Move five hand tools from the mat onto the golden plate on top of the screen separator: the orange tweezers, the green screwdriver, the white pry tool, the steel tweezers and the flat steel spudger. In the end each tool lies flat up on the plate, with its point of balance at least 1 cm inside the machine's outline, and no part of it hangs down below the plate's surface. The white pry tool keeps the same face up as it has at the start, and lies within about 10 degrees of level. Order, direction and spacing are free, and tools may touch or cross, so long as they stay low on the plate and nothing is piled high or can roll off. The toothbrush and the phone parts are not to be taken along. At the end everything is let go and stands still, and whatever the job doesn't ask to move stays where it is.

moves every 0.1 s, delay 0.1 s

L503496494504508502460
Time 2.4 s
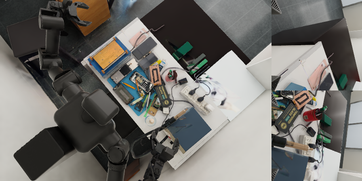C583 R544744227542560568584502446103e474731126 L427775411579559516518503402103e362776330

L507493489508516504460
L510490484511524506460
L512488479513529508460e483471510
L515485474514530509460e482466512
L515487471514530510462
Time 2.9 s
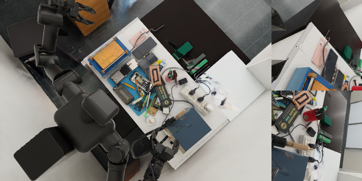C583 R544744227542560568584502446103e474731126 L433769403577564497478522405049e359769334

L518488467514531509476
L520488467515531509488e495468516
L522490466515531508500e495462516
L521496465515531510500
L522500464515531510500
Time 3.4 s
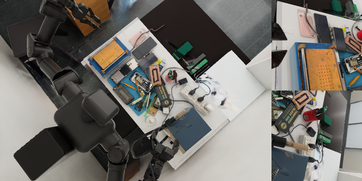C583 R544744227542560568584502446103e474731126 L443763385558578477428537441018e356753342

L522500463515532509500
L521501465515532509500
L521502466515531509500e514451518
L519502469515531509500
L517506471515532510500
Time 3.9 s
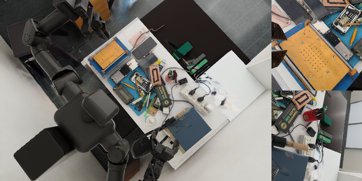C583 R544744227542560568584502446103e474731126 L454762366531592475406533502018e362733351

L515505475515532510500
L512504478515532510500
L510504482515531509500
L509503485515531509500
L508502489511524507500e533464499
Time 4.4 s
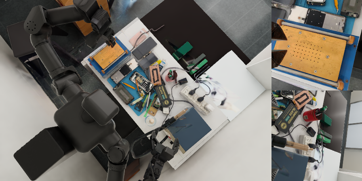C583 R544744227542560568584502446103e474731126 L460764355506599492421510561018e378710356

L507501491507516505500e524471497
L502500498504507503500
hold
hold
hold
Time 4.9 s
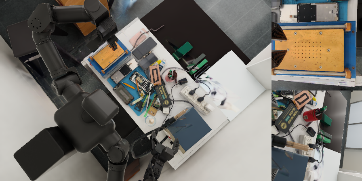C583 R544744227542560568584502446103e474731126 L462765352500600500434500575018e387700356

hold
L503502490500506500500
L506504480500512500500
L510507467500518500500
L513509458500522500500
L515511451500524501500
L516513447500524501500
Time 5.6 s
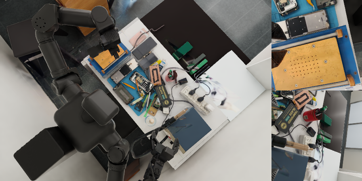C583 R544744227542560568584502446103e474731126 L467767337501600500457500591018e395696355

L517517447500524501500
L518519448500524501500
L520524451500524501500
L522528453500525501500
L519536460500525502500
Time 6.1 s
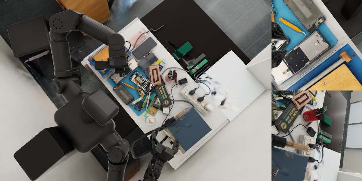C583 R544744227542560568584502446103e474731126 L478777312502600501499499600018e418694353

L517542466499524502500
L510543474499523502500
L506542481499523501500
L503536486498517501500
L500530488498511502500
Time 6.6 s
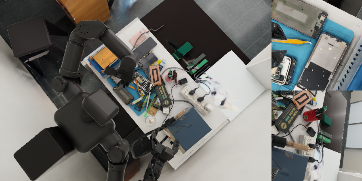C583 R544744227542560568584502446103e474731126 L485796300502600502540498592018e441706351

L499522493499505501500
L499517495
L500509497
L499503498
hold
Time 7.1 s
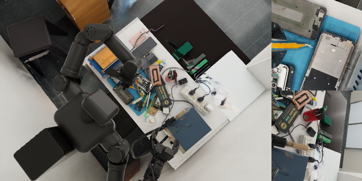C583 R544744227542560568584502446103e474731126 L485805298501600501546499589018e445715351

hold
L500502499
L501504500
L501506500
L500506500
L500505500499499501500
L501505500
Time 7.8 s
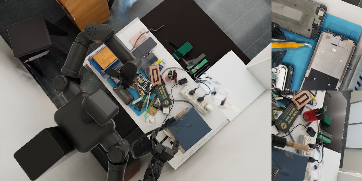C583 R544744227542560568584502446103e474731126 L485807298501600500546499589018e445716351

L500505501
L499506500
L499506499
L499504499
L500502499
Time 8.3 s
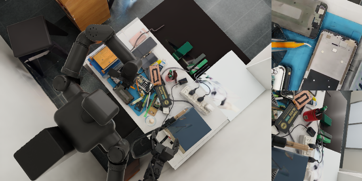C583 R544744227542560568584502446103e474731126 L486809299500600500546500589018e445718351

L500502500
L500503500
L500503499
L500503499
L500503500
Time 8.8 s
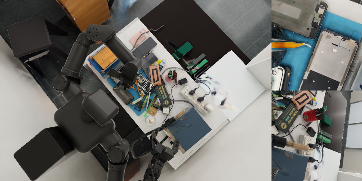C583 R544744227542560568584502446103e474731126 L485810299500600500546500589018e446719351

L500503500
L500503500
L500500500
hold
L500499500
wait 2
L500500501500500500488
L500500501500500500488
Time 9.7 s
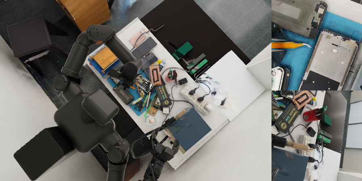C583 R544744227542560568584502446103e474731126 L485811299500600500546500589015e446719351

L500500501500500500493
hold
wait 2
L500496500
L500492500
L501485500
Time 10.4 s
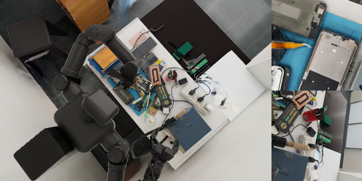C583 R544744227542560568584502446103e474731126 L485810299499600500546501589011e445718351

L501480500
L503486501
L503495502
hold
hold
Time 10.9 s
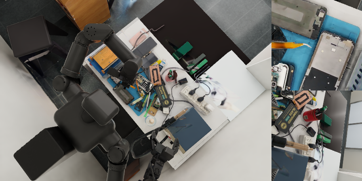C583 R544744227542560568584502446103e474731126 L485805299500600500546500589011e444713351

hold
L499489501
L498479502
L497465508501494499490
L495456512501488499490
L492452523502482499490
L486452529502478499490
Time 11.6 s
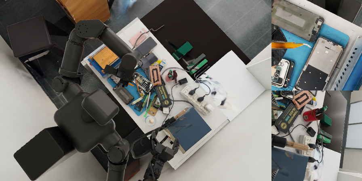C583 R544744227542560568584502446103e474731126 L482790301498600499535502594011e437703351

L480460538502476499490
L475468544501476499490
L471478546501476499490
L468484547501476499490
L466490546500476500490
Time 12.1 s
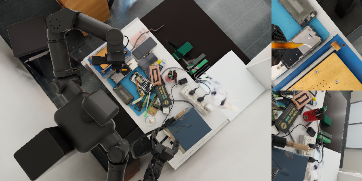C583 R544744227542560568584502446103e474731126 L469773321498600500494500600011e410693354

L466494546500476500490
L466498544500476500490
L466499542499476499490
L470503537499476499490
L475507532499475499490
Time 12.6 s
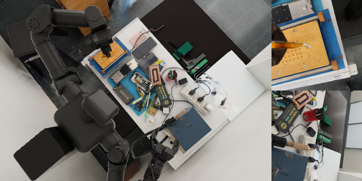C583 R544744227542560568584502446103e474731126 L452772345497600499453499588011e383702355

L482512523499482500490
L487516516499489499490e483514496
L492516509500494500490e491504497
L497512504
L500507501
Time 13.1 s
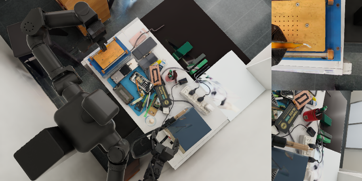C583 R544744227542560568584502446103e474731126 L444779355497600499434499575011e372711354

L499503499
hold
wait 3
L500503499
L500504499
L500506499
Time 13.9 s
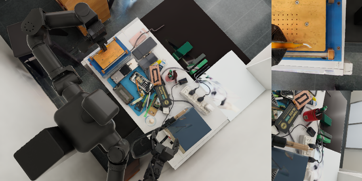C583 R544744227542560568584502446103e474731126 L444780355497600499434499575011e371712354

L500504499
L499504499
L499505499e499495498
L500506499e500494498
L500502501
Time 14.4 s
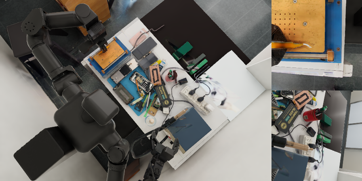C583 R544744227542560568584502446103e474731126 L444783354497600498433500575011e371712354

L500502500
L499503499
L499503499
L500503499
L500500500
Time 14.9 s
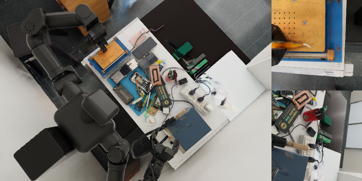C583 R544744227542560568584502446103e474731126 L444783354497600498434499575011e371711354

hold
hold
hold
hold
L500501500500500500514
L500500500500500500507
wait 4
L501491498
L503481496
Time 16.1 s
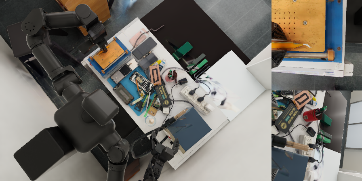C583 R544744227542560568584502446103e474731126 L444783354497600498433500575017e372710354

L511475487
L518473478502501499500
L525480467502503500507
L530489460502504500507e528462494
L529497457502504501505
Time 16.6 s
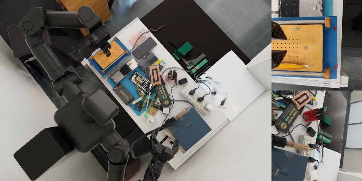C583 R544744227542560568584502446103e474731126 L453772342498600498434500575020e378699352

L529500456502504501500
L529503455502504501500
L528505455502504501500
L527508455501504501500
L527509455501504501500e548483489
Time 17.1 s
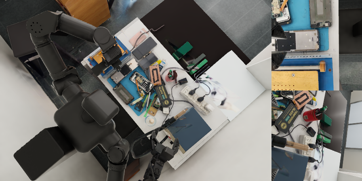C583 R544744227542560568584502446103e474731126 L469772319499600500438499578023e398682346

L526511455502504502500e550487487
L526514453501504501500
L525516453501504501500
L525516454501504501500
L525518455501504501500
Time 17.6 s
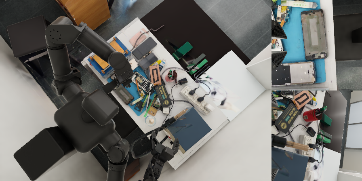C583 R544744227542560568584502446103e474731126 L483778295498600501442498581023e423676338

L525520455501504500500
L522527459501504500500e550518486
L519532463501504501500e549528492
L512535469499503502500
L508535476500503501500
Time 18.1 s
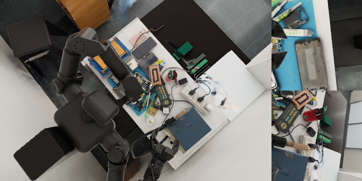C583 R544744227542560568584502446103e474731126 L495791275499600503446497584023e446682329

L505530485e526531502
L502527491e521535510
L499521490
L499516493
L501508497e506516507
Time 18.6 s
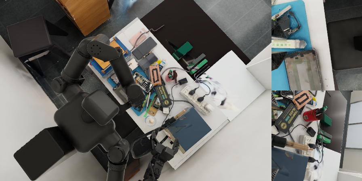C583 R544744227542560568584502446103e474731126 L497804269498600503448496585023e458693328

L500503500e502513508
L499501498
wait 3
L500501500
L500503500
L499505500e502518510
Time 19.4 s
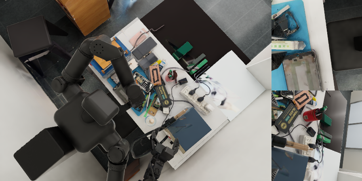C583 R544744227542560568584502446103e474731126 L498806269498600503448496585023e459698330

L499506500e502523513
L497505496
L498505498
L499505500e501516508
L499506500e501520509
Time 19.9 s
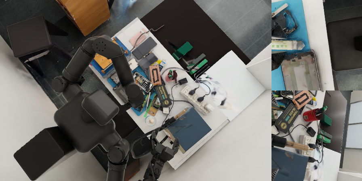C583 R544744227542560568584502446103e474731126 L498808269499600504448496585023e460704333

L498506497
L499504498
L500503500
L500503500e500517507
L500503500e500521509
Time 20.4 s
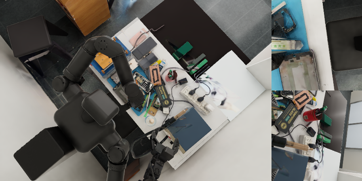C583 R544744227542560568584502446103e474731126 L498810269499600504448496585023e460709335

L498504496
L500500500500500500500
hold
hold
hold
L500500500500500500488
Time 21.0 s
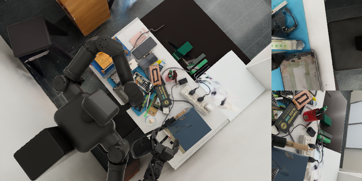C583 R544744227542560568584502446103e474731126 L498810270499600504448496585023e460713337

L500500500500500500488
L499500500500500500491
hold
hold
hold
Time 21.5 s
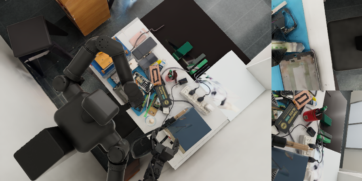C583 R544744227542560568584502446103e474731126 L498810269499600504448496585013e460713337

hold
L500496501
L500493501
L501485500
L501479499e495502506
L502485499e497505505
L501496497
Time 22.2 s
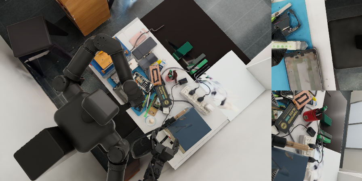C583 R544744227542560568584502446103e474731126 L498804270499600505448495585012e458712339

hold
hold
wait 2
L505499505497500499512
L509499510494500497512
L509502511493499496509
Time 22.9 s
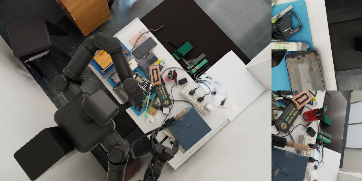C583 R544744227542560568584502446103e474731126 L499804271500600501448499586018e457714341

L505506509494499497500
L501505504496499499500e492512510
L499503501e497509504
L499501498
hold
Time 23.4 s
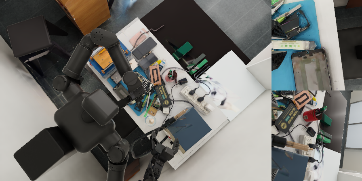C583 R544744227542560568584502446103e474731126 L501805274504600494447507585024e452718346

hold
L500502499
L500504499
L500505499
L500506500
L500505500
L500505499
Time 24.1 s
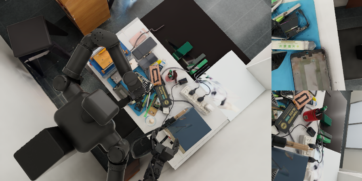C583 R544744227542560568584502446103e474731126 L501807274504600494447507585024e452719346

L500505499e501509501
L500506499e501511501
L500506499
L500504500
L500503500
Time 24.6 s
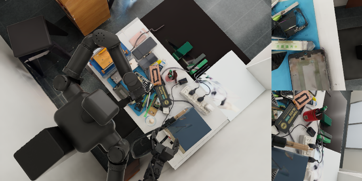C583 R544744227542560568584502446103e474731126 L501809273504600494448507585024e453722346

L500503500
L500503500
L500503500
L501504500e500509501
L501504500e500510501
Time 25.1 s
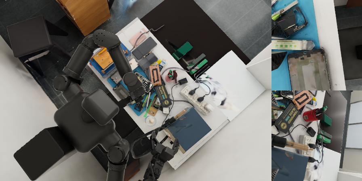C583 R544744227542560568584502446103e474731126 L501810273504600494448507585024e453722346

L500503499
L500500500
hold
L500500500
hold
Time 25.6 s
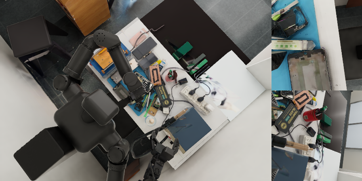C583 R544744227542560568584502446103e474731126 L501810273504600494448507585024e453724347

L500500500500500500488
L500500500500500500488
L499500500500500500491
L499500501500500500494
L499500501500500500494
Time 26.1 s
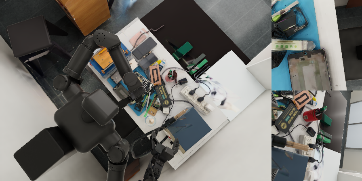C583 R544744227542560568584502446103e474731126 L501810273504600494448507585018e453724347

L500500500500500500494
L501499500500500500504
L502498500
L503495500
L503493500
L503485500
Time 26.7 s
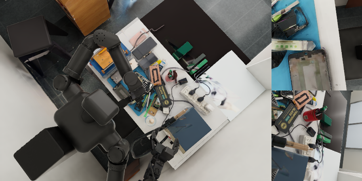C583 R544744227542560568584502446103e474731126 L501810273503600494447507585018e452724347

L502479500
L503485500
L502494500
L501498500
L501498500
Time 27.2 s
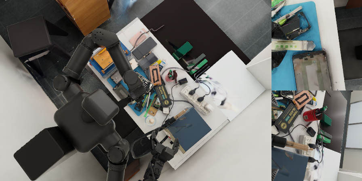C583 R544744227542560568584502446103e474731126 L502804273503600494447507585018e452722347

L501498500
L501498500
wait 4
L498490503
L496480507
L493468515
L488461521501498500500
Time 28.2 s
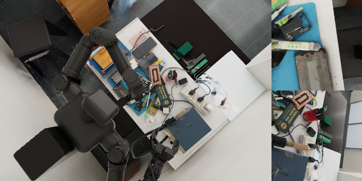C583 R544744227542560568584502446103e474731126 L500799275503600494448507585015e449719349

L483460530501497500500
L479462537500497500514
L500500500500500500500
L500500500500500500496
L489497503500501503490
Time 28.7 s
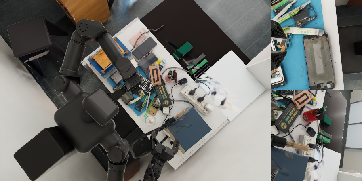C583 R544744227542560568584502446103e474731126 L494786284502600494446506584022e438713354

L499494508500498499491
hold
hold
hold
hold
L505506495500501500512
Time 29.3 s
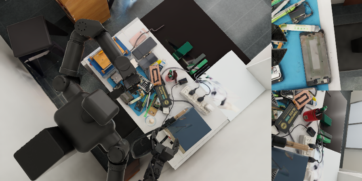C583 R544744227542560568584502446103e474731126 L492785286501600494446505584013e438713354

L509511489501501500512
L511520483501501501509
L513526480501502501500
L512529481
L509529482501502501500
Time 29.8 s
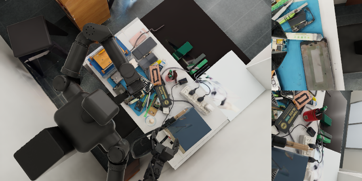C583 R544744227542560568584502446103e474731126 L499793279502600496447504585024e446716350

L506526487501503501500
L503523491501503501500
L501519495
L499515497
L499509499
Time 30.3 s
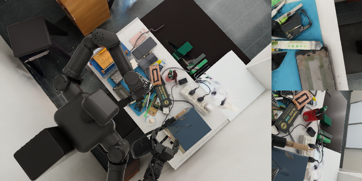C583 R544744227542560568584502446103e474731126 L502803275502600498450503586024e453720346

L499504499
L499502499
L499502499
hold
hold
